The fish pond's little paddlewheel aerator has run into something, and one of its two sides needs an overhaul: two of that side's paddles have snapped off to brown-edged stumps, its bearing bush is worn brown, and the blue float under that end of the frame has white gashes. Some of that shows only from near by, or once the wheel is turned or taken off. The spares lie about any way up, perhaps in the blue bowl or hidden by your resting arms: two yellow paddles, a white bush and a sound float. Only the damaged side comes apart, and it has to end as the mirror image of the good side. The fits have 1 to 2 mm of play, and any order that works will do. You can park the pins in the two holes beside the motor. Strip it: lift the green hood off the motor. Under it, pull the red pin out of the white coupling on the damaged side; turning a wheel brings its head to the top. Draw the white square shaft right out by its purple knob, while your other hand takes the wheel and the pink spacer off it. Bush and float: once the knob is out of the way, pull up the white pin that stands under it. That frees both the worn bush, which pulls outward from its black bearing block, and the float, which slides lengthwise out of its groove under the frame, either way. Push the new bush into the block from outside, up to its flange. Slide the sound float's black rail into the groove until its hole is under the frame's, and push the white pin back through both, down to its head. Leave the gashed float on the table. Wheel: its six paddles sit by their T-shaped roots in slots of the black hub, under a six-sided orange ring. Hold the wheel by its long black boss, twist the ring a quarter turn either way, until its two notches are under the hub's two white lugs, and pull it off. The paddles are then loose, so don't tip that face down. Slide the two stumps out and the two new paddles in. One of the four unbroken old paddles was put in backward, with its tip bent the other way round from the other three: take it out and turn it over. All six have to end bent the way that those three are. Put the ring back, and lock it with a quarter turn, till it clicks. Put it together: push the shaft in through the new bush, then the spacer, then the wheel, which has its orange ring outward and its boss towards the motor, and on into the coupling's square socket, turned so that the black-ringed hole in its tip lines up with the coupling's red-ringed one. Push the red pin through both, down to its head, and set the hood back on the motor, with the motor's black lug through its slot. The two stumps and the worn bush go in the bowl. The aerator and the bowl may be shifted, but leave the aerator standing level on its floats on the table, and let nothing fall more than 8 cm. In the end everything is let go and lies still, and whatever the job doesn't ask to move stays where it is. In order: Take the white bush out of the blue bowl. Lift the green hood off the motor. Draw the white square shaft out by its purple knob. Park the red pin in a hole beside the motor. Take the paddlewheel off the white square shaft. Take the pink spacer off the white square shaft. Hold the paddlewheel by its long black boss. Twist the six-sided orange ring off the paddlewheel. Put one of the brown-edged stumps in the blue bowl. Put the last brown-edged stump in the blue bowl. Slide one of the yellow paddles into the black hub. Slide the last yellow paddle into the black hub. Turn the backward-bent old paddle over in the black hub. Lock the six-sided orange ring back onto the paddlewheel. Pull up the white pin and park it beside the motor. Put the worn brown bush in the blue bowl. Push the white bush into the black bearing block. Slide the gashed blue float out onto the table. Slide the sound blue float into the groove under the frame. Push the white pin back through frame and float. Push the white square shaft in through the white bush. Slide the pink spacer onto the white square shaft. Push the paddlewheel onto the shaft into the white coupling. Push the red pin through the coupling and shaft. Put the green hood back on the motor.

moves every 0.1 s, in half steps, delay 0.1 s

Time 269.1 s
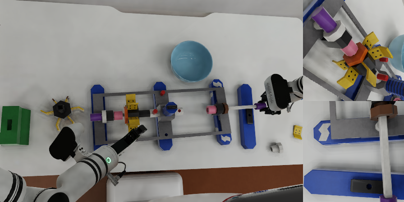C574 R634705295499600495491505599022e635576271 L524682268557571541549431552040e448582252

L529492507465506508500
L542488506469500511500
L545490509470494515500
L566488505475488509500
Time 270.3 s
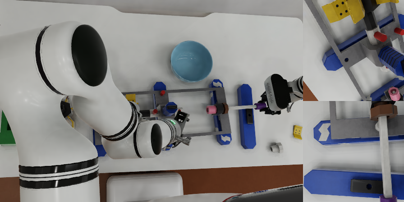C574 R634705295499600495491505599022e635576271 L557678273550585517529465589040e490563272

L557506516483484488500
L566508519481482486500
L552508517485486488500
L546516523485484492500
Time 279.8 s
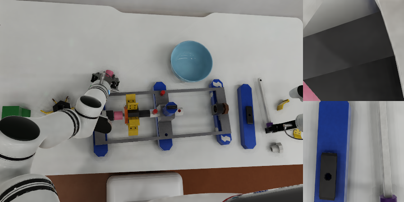C574 R647718276488599497599512510022e650585262 L502719321515582556403500526027e466608254

R498514500
R498510500
R498504500
hold
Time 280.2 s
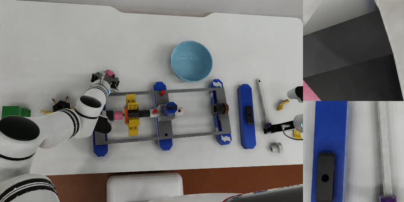C574 R647720276488599497599512510022e649587261 L502719321515582556403500526027e466608254

hold
hold
hold
R502500502500502500515 L500500500500500500514
R500500500500502500515 L500500500500500500513
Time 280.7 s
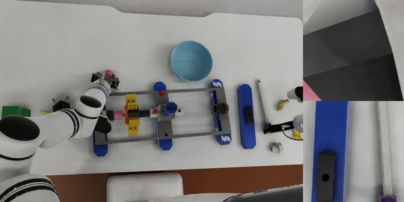C574 R647720276488599497599512509022e649587261 L502719321515582556403500526028e466608254

R500500500500500500512 L500500500500500500509
hold
hold
hold
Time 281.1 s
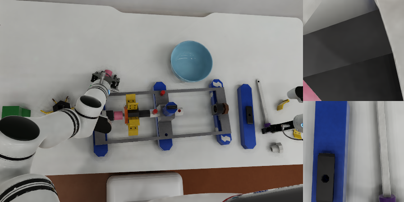C574 R647720276488599497599512509035e649586261 L502719321515582556403500526039e465607254

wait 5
R502478500 L494474481
R506456501 L490446463
R513442509 L476434455496502502500
R515442512 L466432458492504503500
R509464509 L453440467483508508500
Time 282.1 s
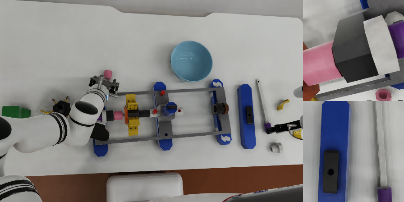C574 R648712275488599496599513509035e651580262 L501709314516583553404501528039e459598255

R505486509 L446448476476512514500
L449446487474516513500
L455444489475516511500
L456442494475514511500
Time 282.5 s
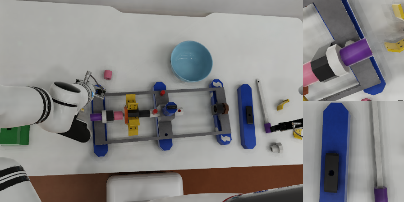C574 R649709276488599497599512509035e651576262 L490701305512593535407498537039e462575263

L460442496477516512500
L474446497479518510500
L483460490479518508500
L485472488483516508500
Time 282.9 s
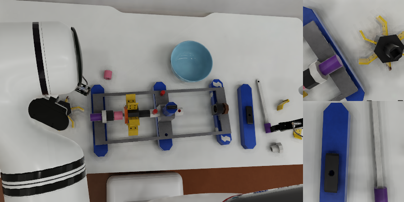C574 R649709276488599497599512509035e651576262 L480690302507598517411498545039e485559271

L493486493491510505500
L493490493492506503500
L487488493490506503500
L488488495492508503500
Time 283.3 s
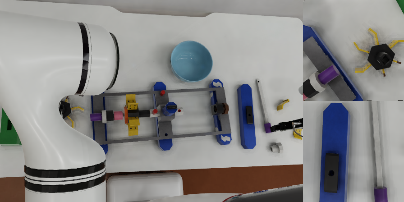C574 R649709276488599497599512509035e651576262 L477687300504600508414499550039e492559272

L492490495494506503500
L492492495494504503500
L492492495494504503500
L492492495494504503500
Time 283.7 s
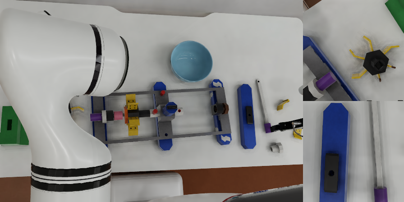C574 R649709276488599497599512509035e651576262 L475684299502600503415500553039e494559272

L492492495494504501500
L496494498
hold
hold
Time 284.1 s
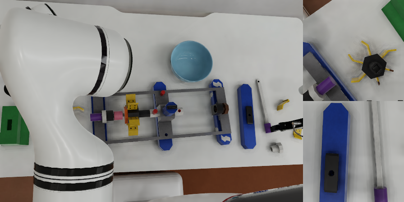C574 R649709276488599497599512509035e651576262 L474683298501600500416501555039e495559272

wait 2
L495510493500514502500
L489520487500530502500
L490524483500534500500
L488524483500532500500
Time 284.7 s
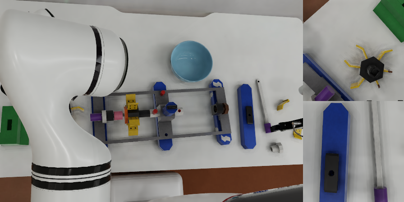C574 R649709276488599497599512509035e651576262 L472685297500600500426500567039e494560272

L488524483500532500500
L490524483500534500500
L490524483502532500500
L490524483502532500500
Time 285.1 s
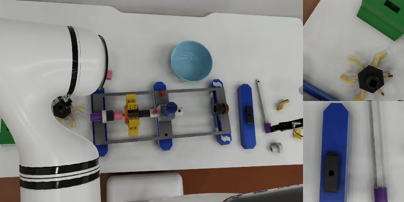C574 R649709276488599497599512509035e651576262 L470690294500600500445500584039e489562272

L488522483500532500500
L487522485500534500500
L489530485500532502500
L490536483500528502500
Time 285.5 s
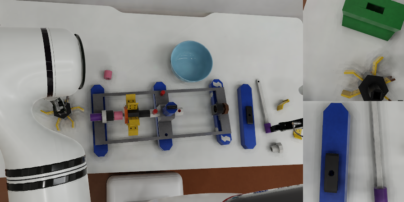C574 R649709276488599497599512509035e651576262 L468695291499600501468499595039e484564272

L497526488500518500500
L498524496
L502526502
L502526498
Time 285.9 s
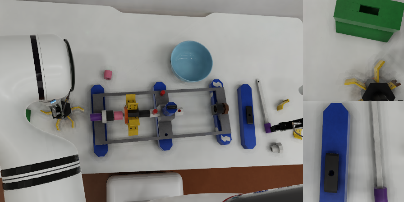C574 R649709276488599497599512509035e651576262 L467700289499600501478499598039e481568272

L502522498
L502518500
L504516500
L504516498
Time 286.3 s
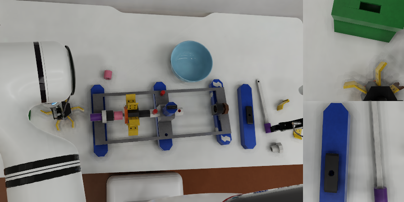C574 R649709276488599497599512509035e651576262 L466704289499600501478499598039e481572272

L502516498
L502514498
L504510500
L504504500
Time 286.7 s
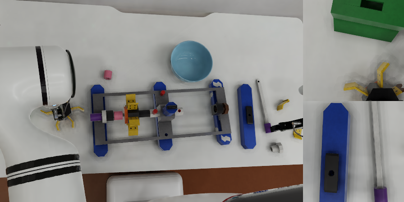C574 R649709276488599497599512509035e651576262 L466706289499600501478499598039e481574272

L504502498500500500462
L502502498500500500462
L502502500500500500475
L504500500500500500479
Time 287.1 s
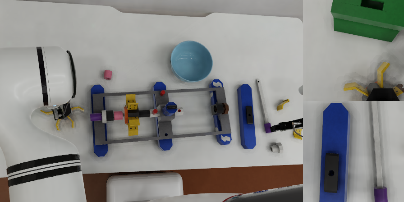C574 R649709276488599497599512509035e651576262 L466707289499600501478499598022e481574272

L504500500500500500479
L502500500500500500479
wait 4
R466472501507492513522 L502468500500502498490
R433444503514482524522 L504434502502504498490
R438440502514484524513 L504436517508514501490
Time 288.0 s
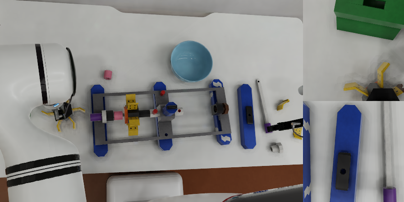C574 R643705276482598499597518515049e653573260 L468703288500600500479500598022e481571272

R454448501512488519500 L509458525514522501490
R456456500508490517500 L512472521512522501490
R454456499508488517500 L510478519512522501490
R448454499510486519500 L512482523514524499490
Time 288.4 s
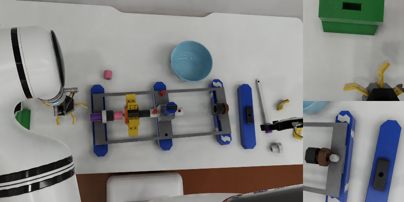C574 R631695277467594504591530527056e659566253 L470695292500600508494492599022e479562270

R452456497510488517500 L510484519512522499490
R454458497508490517500 L506484519512522501490
R450454501510488519500 L510486519512524501490
R450456499510488519500 L510486517512522501490
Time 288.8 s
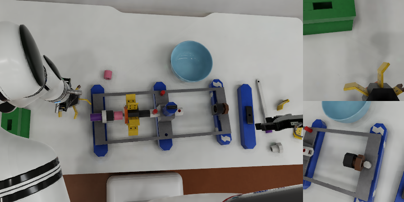C574 R620685278455589507583539539056e662563248 L474692296502599516512484598022e475559269

R450458497508488519500 L508486517512522501490
R448456499508488519500 L510486519512522499490
R450456499510488519500 L508486519512522499490
R450456499510488519500 L508486517512522501490
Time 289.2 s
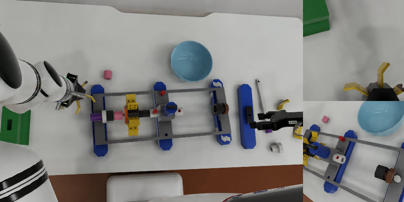C574 R609676278442581509573547550056e665562245 L477690299506597524528476593022e470557266

R448454499508486519500 L508486517512522501490
R448456499508486519500 L510486517512522499490
R448456499510488519500 L508486519512522499490
R446456498510488519500 L508486519514522501490
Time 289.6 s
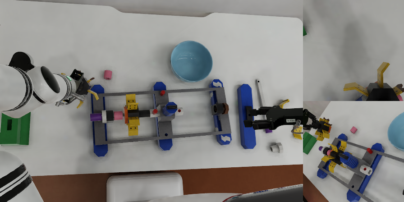C574 R598667278431572508560551561056e666563243 L481687303511595530544468584022e464557264

R446456498508486519500 L508486519514522501490
R446456498508486519500 L508488517512522501490
R442454500510486521500e504522498 L506486519512522501490
R444454500510486521500e504524500 L508486517512522501490
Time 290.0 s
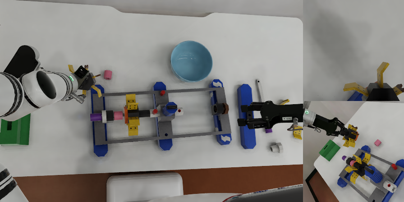C574 R587657278421562505547554570056e666564243 L484685306516592536557461572022e459558261

R448460495508486519500 L508486517512522501490
R446456498510486519500 L508486519512524499490
R444454500510486519500 L506488519512522499490
R444454500510486519500 L502488518512520501490
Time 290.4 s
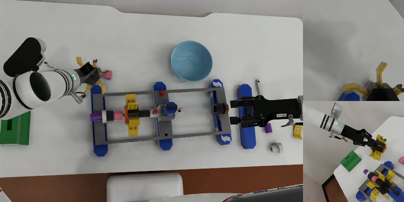C574 R576648278413550501532554578056e666569244 L488682310524588540569455557022e454560258

R442452500510484521500 L506488517512524501490
R444454500510486521500 L506488517512522501490
R442454500510486519500 L503490514512520501490
R442452498510484519500 L509488515512524501490
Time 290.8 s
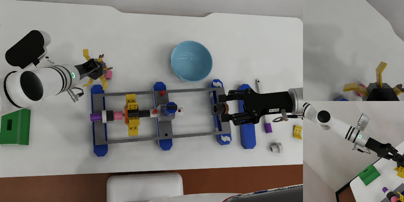C574 R565639278408538495517551584056e664573248 L491680313531585543577451541022e449564253

R444452500510484519500 L504488517512522503490
R466472499505492513500 L506488517514524503490
R486490499 L514484520518530502490
L514484518520532502490
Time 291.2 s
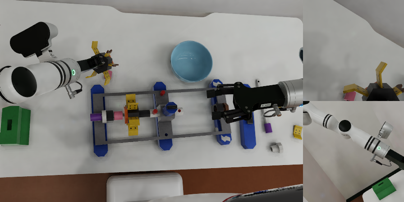C574 R557632278405529490505548588056e661576251 L495675318540580546584449516022e444570248

L513488511518530502490
L515488508520530502490
L515488508522530504490
L516488506522528504490
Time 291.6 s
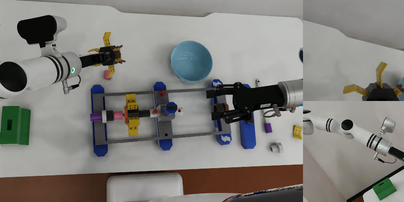C574 R557632278405529490505548588056e661576252 L499672320548574547586450490022e440578243

L516486506524528502490
L516486502524526502490
L516488498524526504490
L518484498526526505490
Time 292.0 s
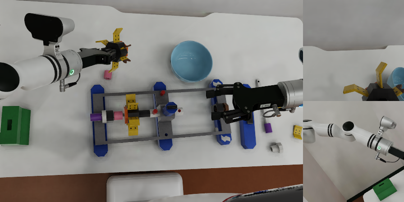C574 R557631278405529490505548588056e661576251 L503668322556567549582457463022e439586238

L516484498526524503490
L517486494528522503490
L517486492528522505490
L518484486530522505490
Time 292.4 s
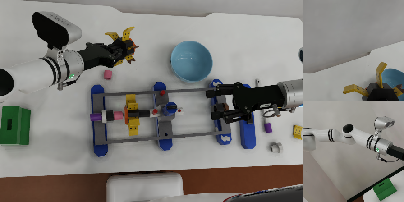C574 R557632278405529490505548588056e661577251 L507664321564558551575470441022e439594232

L518482486532520503490
L518486482530518501490
L518484482530518501490
L516484480532518501490
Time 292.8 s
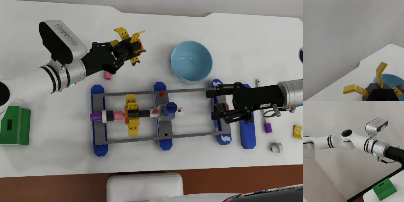C574 R557632278405529490505548588056e661577251 L511660319570548553565489425022e440602226

L514484479534516503490
L517486476532514501490
L517484474534514501490
L515484471534512499490
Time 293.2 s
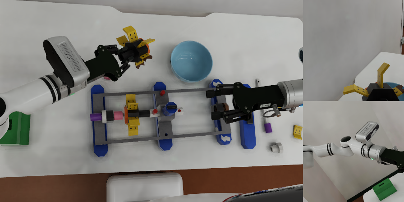C574 R557632278405529490505548588056e661577251 L515655314576534555553515417022e445611218

L513482471534512497490
L513482469534512497490
L515482469534510497490
L515482469534510497490
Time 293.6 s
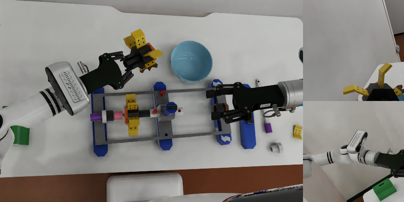C574 R557632278405529490505548588056e661577251 L517652309581521555546535419022e449617213

L513482467534510497490
L511482467534510497490
L513482467534510497490
L513482469534510497490
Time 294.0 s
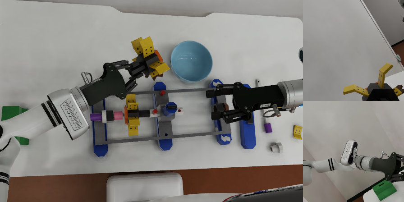C574 R557632278405529490505548588056e661577251 L520648302585507552540556428022e455622211

L513480469536510498490
L513480469536510498490
L515478467536512498490
L515478467536512500490
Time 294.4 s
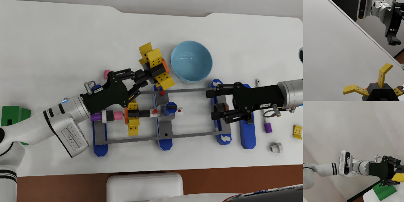C574 R557632278405529490505548588056e661577251 L523644295589491545535576445022e459625214

L513478469536512500490
L513480469536512498490
L513478469536512498490
L513478469536512498490
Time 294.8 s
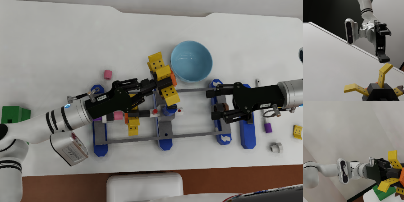C574 R557632278405529490505548588056e661577251 L526640288592481533531589466022e462626221

L513478469536512500490
L513482471532510499490
L511484475528508499490
L508488479522508500490
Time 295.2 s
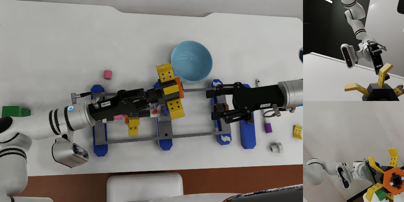C574 R557632278405529490505548588056e661577251 L528637283594474523530594485022e464625227

L505492488512506501490
L503496490510504501490
L503496488514504501490
L503494486514506499490
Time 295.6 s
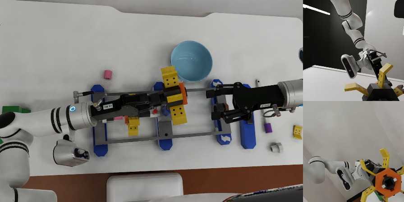C574 R557632278405529490505548588056e661577251 L529635281595472517529595494022e465625230

L503492486514506499490
L506494484514506501490
L505496488510504501490
L501498494
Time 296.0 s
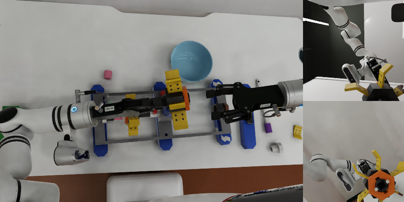C574 R557632278405529490505548588056e661577251 L530634278595471511529596503022e465624233

hold
hold
hold
R479490508
R462480514498498500500
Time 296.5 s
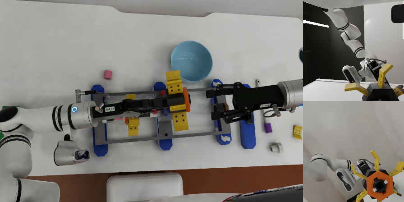C574 R556631279405529490505548588056e660576252 L530633278595471510529596503022e465624234

R456476514
R469484511
R476494504498500500500
R476500498
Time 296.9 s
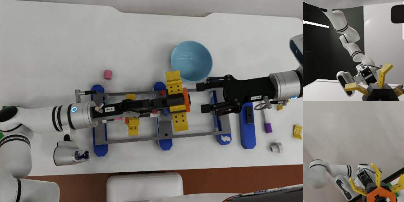C574 R550628282405529489505549587056e657576256 L530634278595471510529596503022e465623234

R476502496
R480504496
R484504496
R488502495
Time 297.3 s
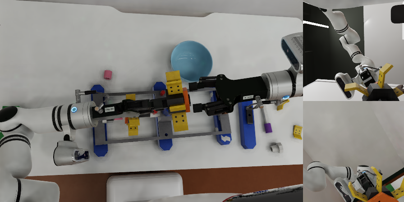C574 R546629282405529489505549587056e656577257 L530634278595471510529596503022e465623234

R488502497
R486504497
R486504495
R492502495
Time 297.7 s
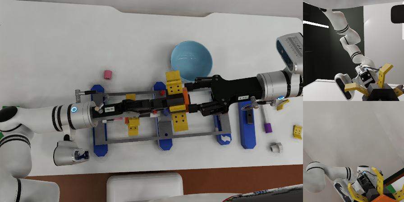C574 R543629281405529489505549587056e655577258 L530634278595471510529596503022e465623234

R496500496
R498500498500498500460
R500500498500498500460
R500502500500500498460
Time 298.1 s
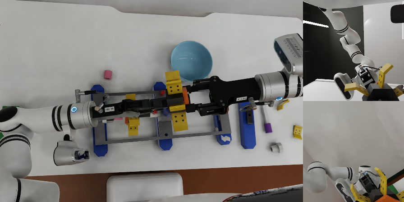C574 R543629281405528489504549587046e655578258 L530634278595471510529596503022e465623234

R500502500500500498460
R502500500500500500460
hold
hold
